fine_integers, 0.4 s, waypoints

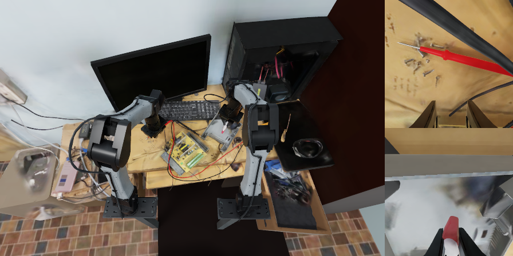R 380 -184 52, -7 8 -99, -51 -86 -3, 13. L 318 148 53, 4 -1 -100, 78 -62 4, 27. Camera -145 -8 893, 51 -1 -86, 1 -100 2
37955,-18372,5219,-29681,8140,1445,1261,31769,14834,5275,28029,13539,445,2686

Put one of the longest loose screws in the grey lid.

37250,-19118,3306,-29943,8184,2067,0,31278,15217,2930,28077,13712,334,2628
